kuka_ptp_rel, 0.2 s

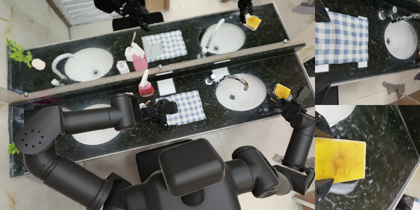R joints 29 -37 -53 -95 -56 57 -9, 267 -743 15, 49 -41 -77, -64 -77 0, 77. L joints 61 140 58 -136 91 27 0, 280 -50 178, 0 -64 -77, -100 0 0, 107. Camera 155 65 1029, 22 -5 -97, -21 -98 0

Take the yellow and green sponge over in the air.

R: PTP_REL {A1 0.32, A2 -0.64, A3 -2.96, A4 -2.26, A5 -2.15, A6 3.71, A7 -1.49}
R: GRIP(64.3)
L: GRIP(108.0)
